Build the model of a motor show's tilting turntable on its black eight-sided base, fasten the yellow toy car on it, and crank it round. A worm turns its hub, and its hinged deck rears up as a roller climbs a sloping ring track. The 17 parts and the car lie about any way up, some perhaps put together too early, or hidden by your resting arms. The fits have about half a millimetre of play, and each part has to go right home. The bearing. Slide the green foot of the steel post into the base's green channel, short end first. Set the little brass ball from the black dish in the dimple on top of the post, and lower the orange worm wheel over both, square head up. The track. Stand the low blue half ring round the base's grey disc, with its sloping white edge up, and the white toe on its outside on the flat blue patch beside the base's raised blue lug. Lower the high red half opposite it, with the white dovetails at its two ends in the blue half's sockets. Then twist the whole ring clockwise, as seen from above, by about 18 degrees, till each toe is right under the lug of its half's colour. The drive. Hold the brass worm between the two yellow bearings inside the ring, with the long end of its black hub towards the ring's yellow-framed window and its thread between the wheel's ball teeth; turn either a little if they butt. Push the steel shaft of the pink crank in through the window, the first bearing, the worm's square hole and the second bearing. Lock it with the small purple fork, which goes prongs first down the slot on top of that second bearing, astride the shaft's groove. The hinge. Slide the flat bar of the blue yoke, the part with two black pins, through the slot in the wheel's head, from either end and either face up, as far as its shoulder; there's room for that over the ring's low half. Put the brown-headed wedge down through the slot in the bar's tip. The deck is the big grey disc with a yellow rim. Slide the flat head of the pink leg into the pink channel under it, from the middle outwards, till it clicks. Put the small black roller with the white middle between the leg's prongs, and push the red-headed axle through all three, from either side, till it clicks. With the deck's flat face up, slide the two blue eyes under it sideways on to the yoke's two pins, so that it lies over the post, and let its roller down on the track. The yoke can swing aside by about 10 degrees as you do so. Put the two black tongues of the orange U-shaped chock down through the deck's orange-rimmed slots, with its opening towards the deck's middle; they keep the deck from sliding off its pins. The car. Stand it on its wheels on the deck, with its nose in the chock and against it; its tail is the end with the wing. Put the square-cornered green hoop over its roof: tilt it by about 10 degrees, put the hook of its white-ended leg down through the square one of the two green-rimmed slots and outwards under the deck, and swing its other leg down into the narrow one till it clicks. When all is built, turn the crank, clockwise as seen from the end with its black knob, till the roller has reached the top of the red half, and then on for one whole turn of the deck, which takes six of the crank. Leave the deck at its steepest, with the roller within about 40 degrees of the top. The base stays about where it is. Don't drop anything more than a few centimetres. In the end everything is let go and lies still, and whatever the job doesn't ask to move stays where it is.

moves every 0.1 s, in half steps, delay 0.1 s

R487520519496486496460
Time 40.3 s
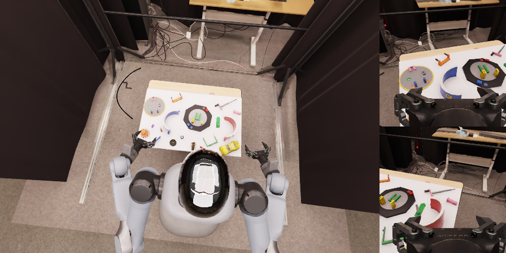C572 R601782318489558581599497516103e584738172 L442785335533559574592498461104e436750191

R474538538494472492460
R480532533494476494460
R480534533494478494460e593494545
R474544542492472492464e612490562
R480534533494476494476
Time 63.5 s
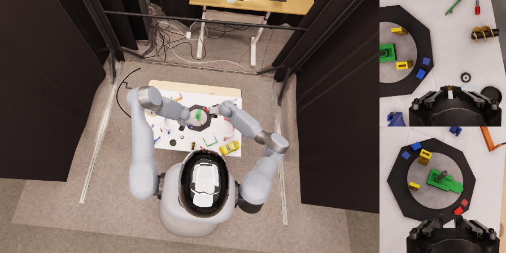C572 R543834387477593528491469595022e615739298 L493835356499600500465500406010e453680342

R540476466501482482508e529482484 L552480561502514500491e506518504
R536476466501484484500 L553484555502512498491
R538476466501484482500 L551484553500514498491
R538476466503484482500 L553482551500514498491e516524503
R536476468503482484500 L551482555502512500491e506532504
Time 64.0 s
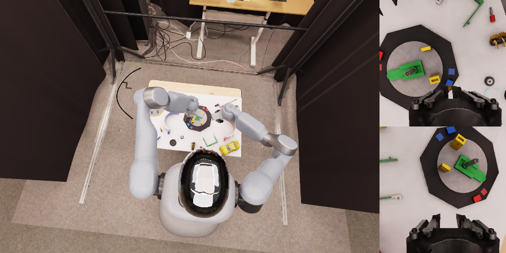C572 R554831375489596524472474592030e623733295 L506830370499600500452500412010e459683342

R538478464501482482500 L553484551500512498491
R538478468501484482500 L553484553500514498491
R540476464501482482500e525482481 L545496547502512500491e520542503
R546476459501480480500e527482476 L538512542502510500491e510556503
R534480464501484484500 L531520522
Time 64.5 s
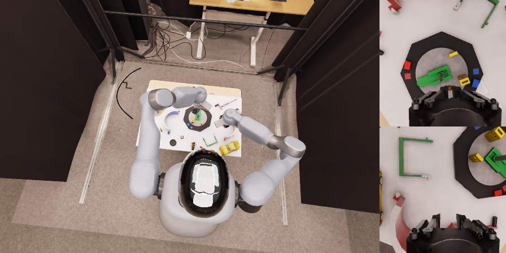C572 R565827364503598522454482587030e629727291 L517826383499600501441500419010e463689343

R532482464501484484500 L517510513
R542478462503482482500 L508502504
R536480466501484484500 L504502498e480524501
R530480468501484486500 L504504496e476528501
R529480476501484486500 L504504494
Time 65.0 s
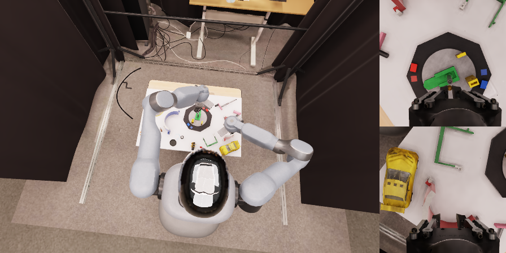C572 R575824352515596522440491579030e634723287 L520828385499600501440501420010e464696343

R529484474501486488500 L502502496
R519484485501490490500
R514488491502494494500 Le484518499
R508496504504494496500 Le480522499
R512504505504496498500 L502504494
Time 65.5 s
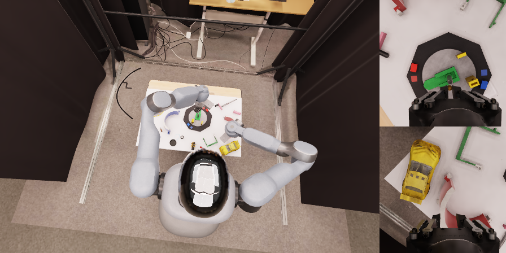C572 R581823346522595522432498573030e636719285 L520828385499600501440501420010e461699343

R510506503502496498500e502486504 L502502496
R510504503e500484508
R509500510502498498500 Le488516499
R509500510 Le486520499
R508502508504498498500 L504502496
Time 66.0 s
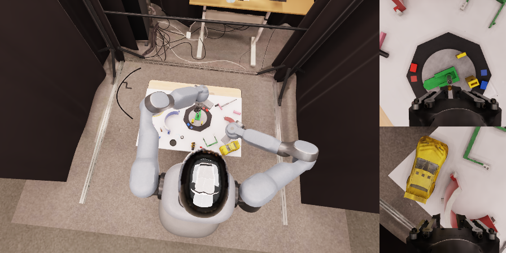C572 R583825344524595523430500572030e637718285 L519828385499600501440501420010e459701343

R508502508504496498500 L504502498
R504502506
R500498508
R499496510e498492506 Le494510498
R499496510 Le494510498
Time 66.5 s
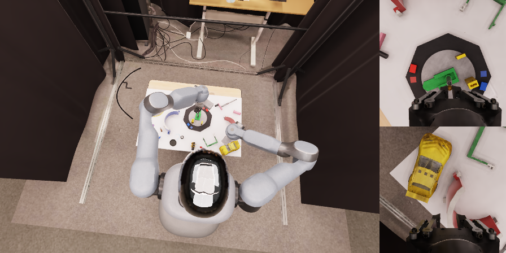C572 R585826344525594523429501570030e637718285 L520828385500600501440500420010e458702343

R499494514
R499494514
R499494512
R499494512
R499494512
R499494512
R499494512
R500494508
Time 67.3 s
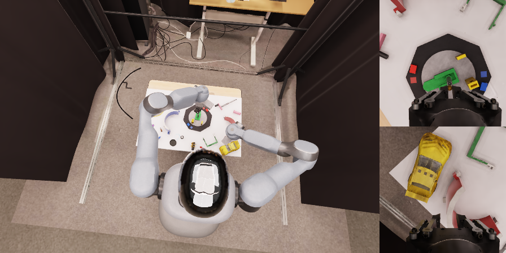C572 R585826344524594524429501570030e637717285 L520828385500600501441500420010e457704343

R500496506
R500498504
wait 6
L500504498
L500508498
L502512498
L502512498
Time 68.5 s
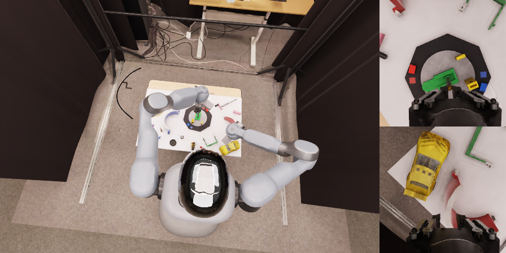C572 R585825345524594524429500570030e637717285 L520829385500600501441500419010e457705343

L504512498e494524496
L504508498e494524496
L504508496
L500506500
L502504500
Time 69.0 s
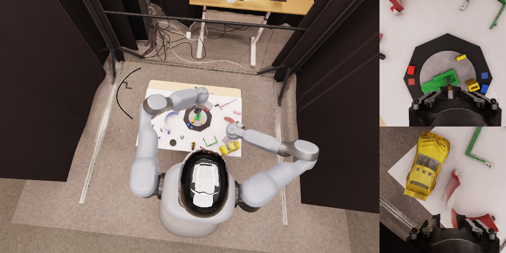C572 R585825345524594524429500570030e637717285 L520832384500600501441500419010e456708342

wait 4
L500500500
hold
hold
hold
L500498500500500500514
L500496500500500500511
L500496500500500500509
hold
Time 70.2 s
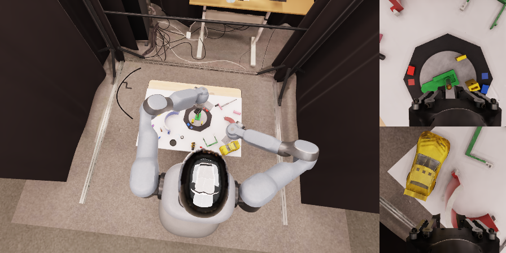C572 R585825345524594524429500570030e637717285 L520832384500600501441500420018e456708342

L498496502
L498496502
L500498502
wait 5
L494474500
L490450499
L463458490500494500500
L443482479500492500500
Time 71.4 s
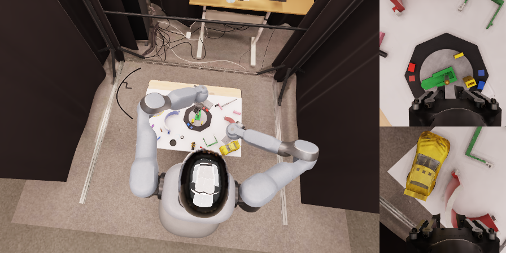C572 R585825345524594524429500570030e637717285 L518826384500600501442501419019e452705342

L428498470498492500500e417502489
L432496472500494500500e419504485
L438498468498494498500
L436500466498494498500
L461498482
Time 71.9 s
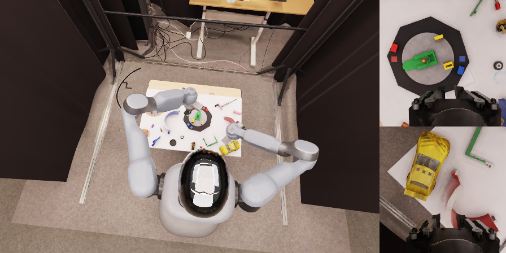C572 R585825345524594524429500570030e637717285 L500824379499600501448500415019e435703340

L459498482500496500500
L449496479500494500500
L426496476500492500500
L459498484
L461498482500496500525
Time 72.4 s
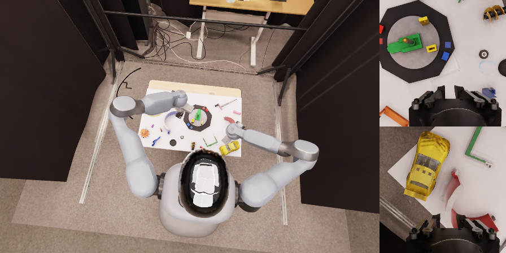C572 R585825345524594524429500570030e637717285 L487824374499600501453500412019e422700335

L447496479500494500525
L425496476500492500518
L459498484500496500505
L461496484500496500500
L449496481500494498500
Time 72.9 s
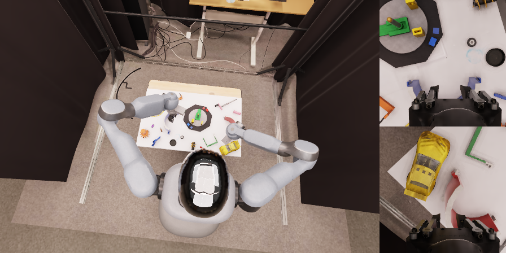C572 R585825345524594524429500570030e637717285 L475823370499600501457500410042e411698329

L426498476500492500500
L459498482
L463496484500496498500
L447496483500494498500
L425498476500490500500
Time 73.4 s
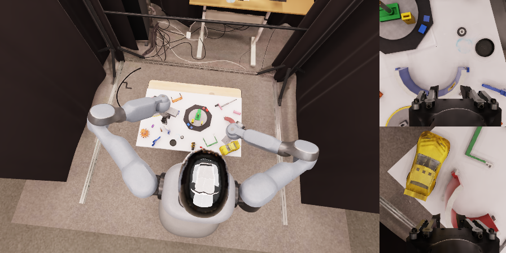C572 R585825345524594524429500570030e637717285 L462823366500600501462500407042e402697322

L461498484
L461496484500496500500
L447494481500496500500
L426498476500492500500e451504443
L459498484e470508464
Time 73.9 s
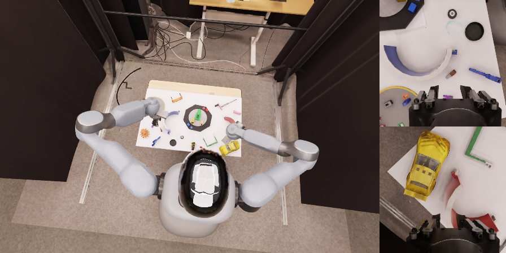C572 R585825345524594524429500570030e637717285 L447822362499600501468501405042e392695312

L463498482498494498500
L449498479500494498500
L426498476500490500500
L459498482
L463496486500496500500
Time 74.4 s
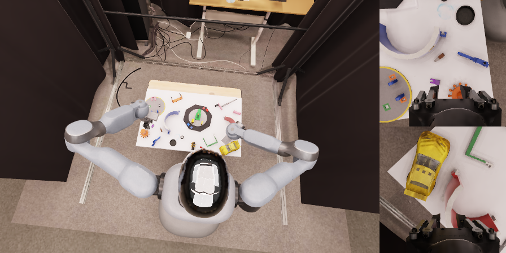C572 R585825345524594524429500570030e637717285 L433822357500600500474500403042e384695301

L455496485500496500500
L445498481500494500500
L459498484500496500500e480508461
L473498490
L483508491500498500500
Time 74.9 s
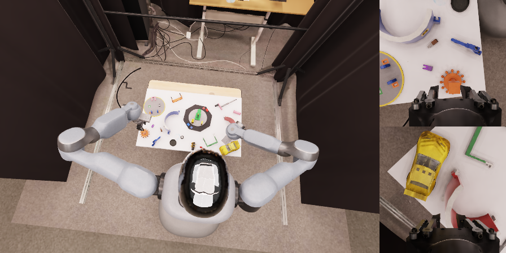C572 R585825345524594524429500570030e637717285 L423821354499600501477501403042e379695293

L486514493500498500500
L486516493
L488516493
L490514493498498500500
L490512493
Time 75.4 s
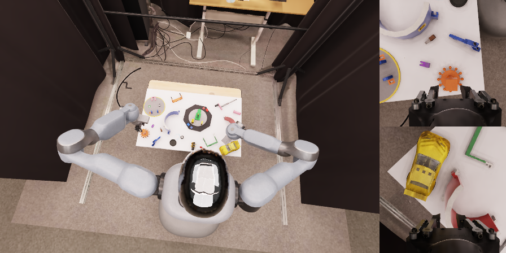C572 R585825345524594524429500570030e637717285 L420823353500600501478501402042e379696291

L490510495
L492510494
L492510494
L494508494
L496504496
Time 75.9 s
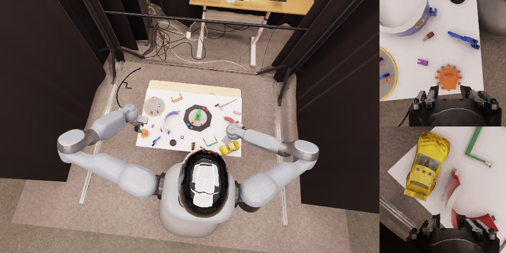C572 R585825345524594524429500570030e637717285 L418825352500600500479500402043e379697291

L498502496
L498502496
L498502498
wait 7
L500518498500498498500
L500532498
L498534496
L500526498
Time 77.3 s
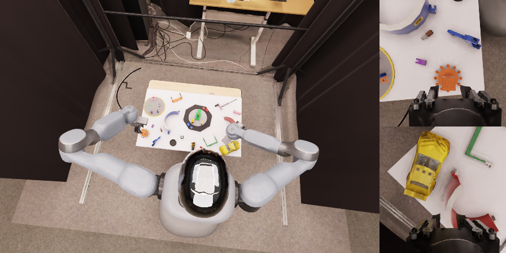C572 R585825345524594524429500570030e637717285 L418829352500600500480500402043e379698292

L500522498
L502520498
L502516500
L502514500
L502508500
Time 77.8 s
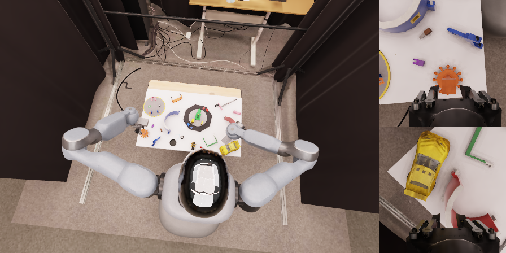C572 R585825345524594524429500570030e637717285 L417834351500600500480500402043e380699295

L502508498
L502510500
L502512500
L502508500
L502504500
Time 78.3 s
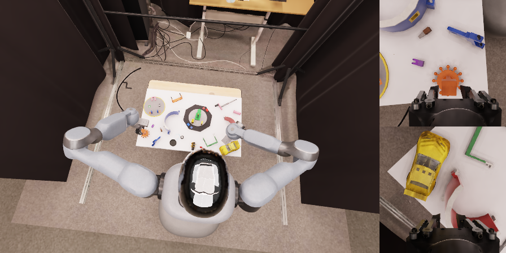C572 R585825345524594524429500570030e637717285 L417837351500600500480500402043e381700296

L502502500500500500473
L502500500500500500473
L502500500500500500479
L502500500500500500488
L502500500500500500488
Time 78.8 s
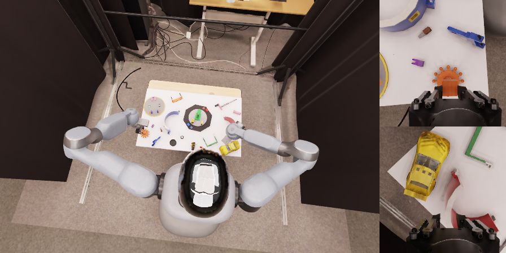C572 R585825345524594524429500570030e637717285 L417837351500600500480500402028e381700296

L502500500500500500488
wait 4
L502474500
L504448500
L533424516502508500490
L566414528502518498490
L590412535502526498490
L590418535502526498490
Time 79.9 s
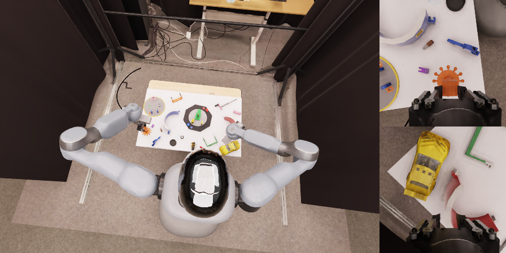C572 R585825345524594524429500570030e637717285 L425823353500600499472499404028e381697295

L582440531502524498490e518502533
L572460530502522500490e520508533
L567474520500520500490
L545484513500512500490
L543488518502512500490
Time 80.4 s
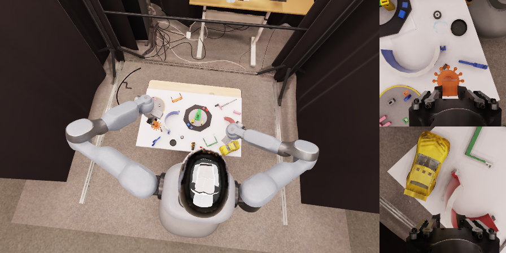C572 R585825345524594524429500570030e637717285 L444811359501600499454500411028e386696305

L555492523502518500490
L572490528502522500490
L545492521500514500490
L543496520500514500490
L554498525500516500490e534514536
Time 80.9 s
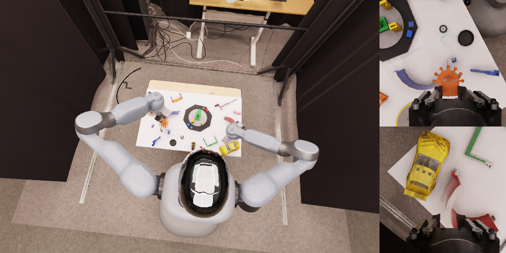C572 R585825345524594524429500570030e637717285 L458810364501600500442500419028e394696314

L570498526500520500490e545518543
L545500519500512500490
L543500520502512500490
L553498523500516500490
L572496524500522500490
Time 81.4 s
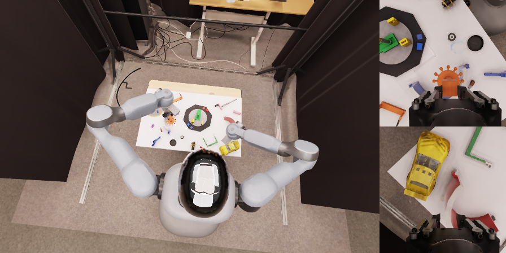C572 R585825345524594524429500570030e637717285 L472810368501600500431500428028e403698323

L545498521500514500490
L541500520500512500490
L551500523500516500490
L572498526502520500490
L543498522502512502490
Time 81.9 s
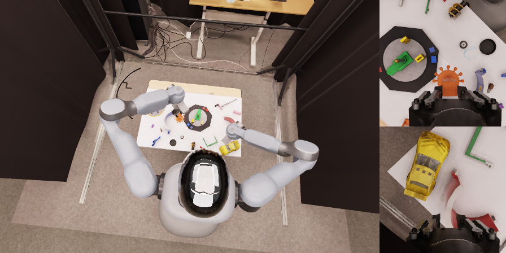C572 R585825345524594524429500570030e637717285 L487810373501600499420500440028e415699331

L541498520500512500490
L554498525500516500490
L572498528500520500490
L545498521502512500490
L539498524502512500490
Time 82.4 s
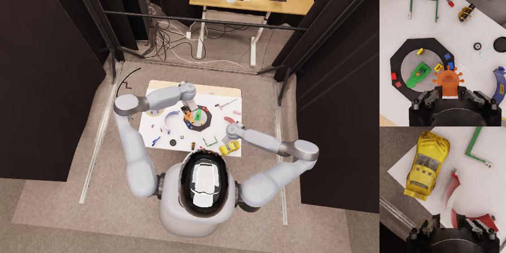C572 R585825345524594524429500570030e637717285 L502810377501600499412501453028e429700338

L549500523500516500490
L559498523500516500490
L543498522500512502490
L519498517
L517504513502504500490
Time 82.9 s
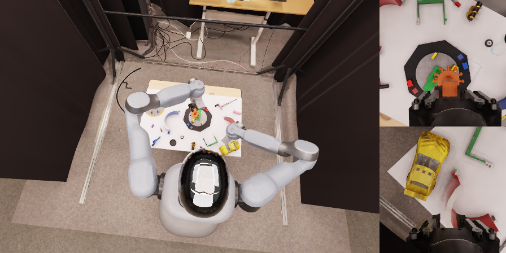C572 R585825345524594524429500570030e637717285 L513810382501600499407500464028e440701341

L515510511500504500490
L520512507500506500490e526498504
L515510509e522496505
L507504512502502500490
L509500512502502500490
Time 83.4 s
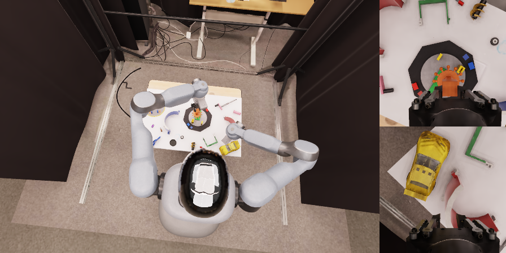C572 R585825345524594524429500570030e637717285 L518812383501600499405500468028e446702342

L507502510500504500490
L508504508
L506506508500502500490
L506504506
L502502504
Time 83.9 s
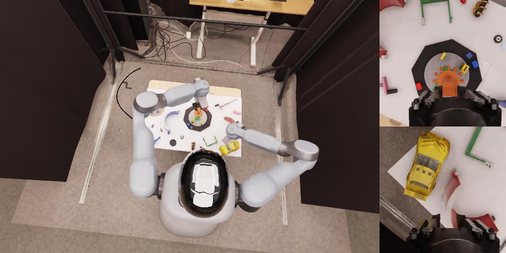C572 R585825345524594524429500570030e637717285 L520813384501600499405501470028e448703342

L498500504
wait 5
L500504500
L498508502
L498512502500502502490
L498510502
L502508500
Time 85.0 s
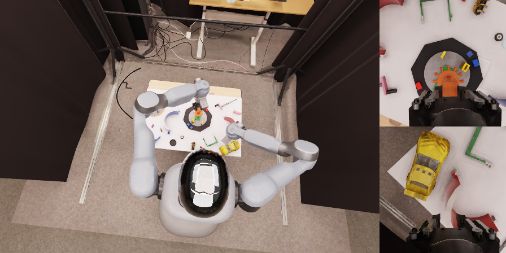C572 R585825345524594524429500570030e637717285 L520815385500600499404500471028e449704342

L500510500
L500510500
L498510500
L500510500
L500510500
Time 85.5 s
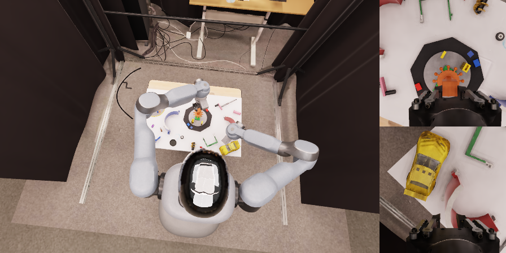C572 R585825345524594524429500570030e637717285 L520817385500600499404500471028e450705342

L500510498
L498510500
L500510500
L500512500
L500512500e496518498
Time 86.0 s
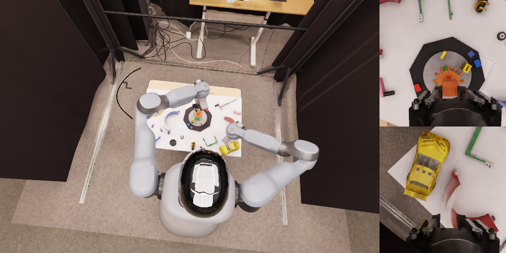C572 R585825345524594524429500570030e637717285 L520819385500600499404500471028e451706342

L498512498e496520496
L500508498
L496508500
L498510500
L498512498
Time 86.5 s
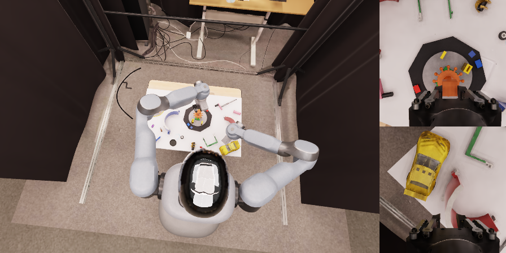C572 R585825345524594524429500570030e637717285 L520822385500600499404500471028e451709342

L498508498
L500508498
L500512500
L498514498
L498510498
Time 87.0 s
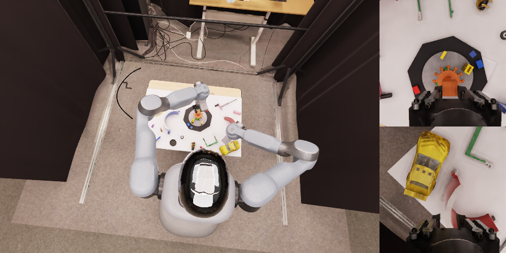C572 R585825345524594524429500570030e637717285 L520824385500600499404500471028e451711342

L498508498e496516496
L498512498e496520496
L500514496
L498508498
L498508498
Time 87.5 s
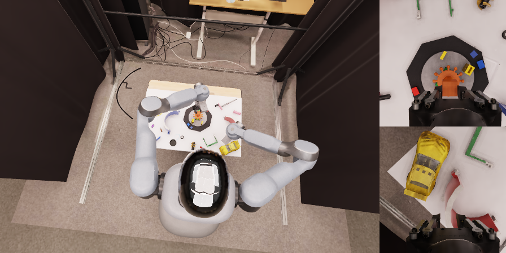C572 R585825345524594524429500570030e637717285 L520827385500600500404500471028e451714341

L498512498
L498512498
L498512498
L498512496
L498508496
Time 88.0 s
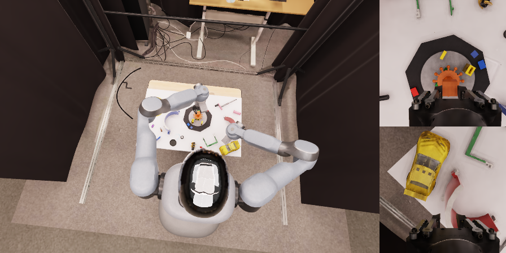C572 R585825345524594524429500570030e637717285 L520829385500600500404500471028e452715341

L498504498
L498502498
L498502496
Le496510498
hold
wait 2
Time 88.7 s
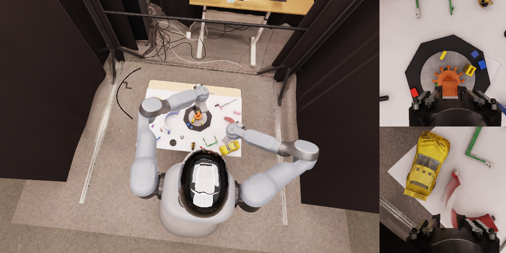C572 R585825345524594524429500570030e637717285 L520829385500600500404500471028e452716341

hold
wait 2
L498502498500500500514
L500502498500500500510
L500502500500500500508
L500498504
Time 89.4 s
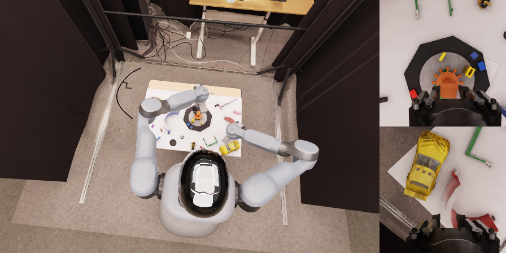C572 R585825345524594524429500570030e637717285 L520830384500600499404500471036e451716340

L500498504
L500498506
L500498506
L500498504
L500498506
L500498506
L500498506
L500498506
L500498506
L500498504
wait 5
L500474504
L498450502
L474448505502514500500
L448464505500528500500
L454484501500520500500
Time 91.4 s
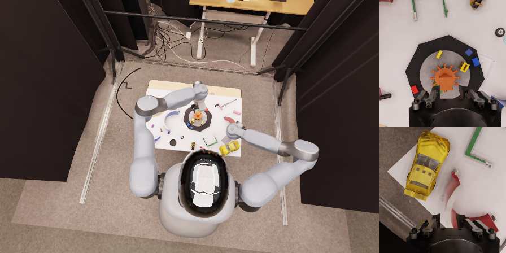C572 R585825345524594524429500570030e637717285 L516822385500600500403500478036e447712341

L454492501500522500500
L446496497498532498500
L448496503500522500500
L448500503500522500493
L448502497500532500493e457498486
